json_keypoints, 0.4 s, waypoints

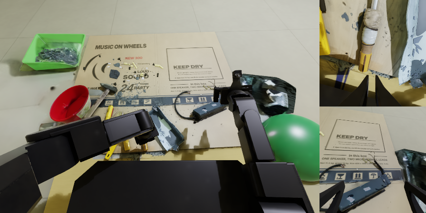R 608 -282 238, 83 -12 -54, -4 -99 17, 99. L 422 87 81, -7 -2 -100, 40 -91 -1, 10. Base. Camera 218 25 757, 50 0 -86, 0 -100 -1
{"right": {"points": [508.5, -267.6, 303.1, 610.6, -223.4, 228.4, 606.3, -340.9, 248.1]}, "left": {"points": [430.8, 89.9, 200.8, 428.2, 73.4, 81.0, 415.9, 101.2, 81.3]}, "base": [0.0, 0.0, 0.000]}

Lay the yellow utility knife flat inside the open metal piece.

{"right": {"points": [508.4, -267.3, 302.9, 610.6, -223.2, 228.4, 606.2, -340.6, 248.1]}, "left": {"points": [434.5, 137.2, 208.2, 436.3, 98.8, 89.1, 410.1, 164.9, 88.6]}, "base": [0.0, 0.0, -0.002]}
